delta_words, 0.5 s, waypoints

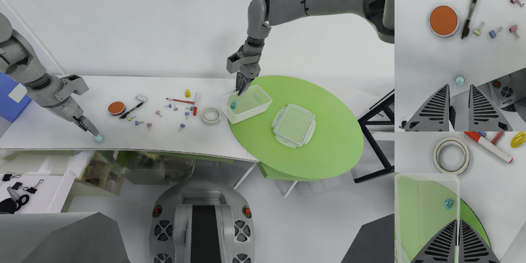R 202 541 569, 0 100 0, -43 0 90, 5. L -426 530 348, 0 100 0, 91 0 -42, 46. Base. Head 0 57. Camera 608, 0 84 54, 100 0 0

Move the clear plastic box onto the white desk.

R left 1 up 9 away 1 tipaway 0 close 5 L right 0 tipaway 0 close 1
